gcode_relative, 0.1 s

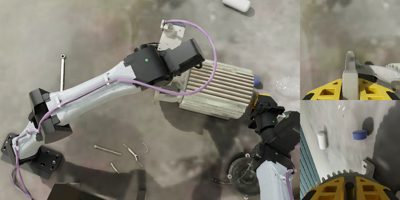R 434 -327 98, 79 22 -57, -57 -7 -82, 9. L 442 -6 177, 61 9 -79, 13 -99 -1, 12. Camera 176 -56 861, 16 6 -98, 37 -93 0

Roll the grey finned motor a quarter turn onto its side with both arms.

T1 G91 G1 X14.4 Y-4.1 Z-6.3 A-1.2 B-0.5 C0.0 S0.0
T2 G91 G1 X-0.4 Y-1.3 Z0.5 A-0.3 B-0.7 C1.4 S0.0
